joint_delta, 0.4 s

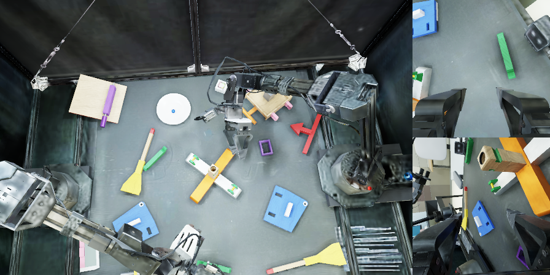R joints -38 28 6 50 96 -58, 73 -105 117, -89 9 -45, 46 16 -87, 67. L joints -31 16 13 27 42 -15, -184 32 90, 6 -46 -89, -82 49 -31, 45. Camera -160 -4 981, 32 -1 -95, -7 -100 -1

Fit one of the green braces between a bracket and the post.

R500500500500500500501 L489503526428388342499
